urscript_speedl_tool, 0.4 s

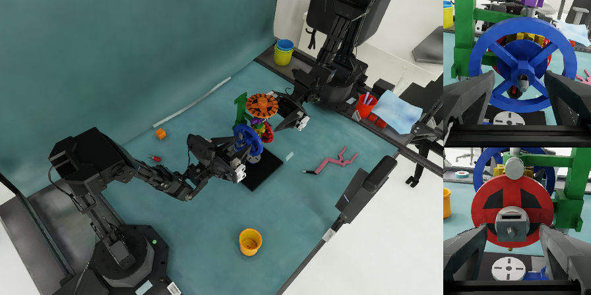R 146 673 596, -71 0 -71, -71 -8 70, 45. L 52 658 505, 71 1 70, 69 -14 -71, 45. Camera 824, 0 80 60, 100 0 0

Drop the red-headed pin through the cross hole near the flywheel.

speedl(in_tool([-0.007, 0.009, -0.063, -0.01, -0.12, -0.06]), a=5) # right
rq_move(80) # right
speedl(in_tool([0.008, -0.022, -0.091, 0.05, -0.09, -0.19]), a=5) # left
rq_move(109) # left
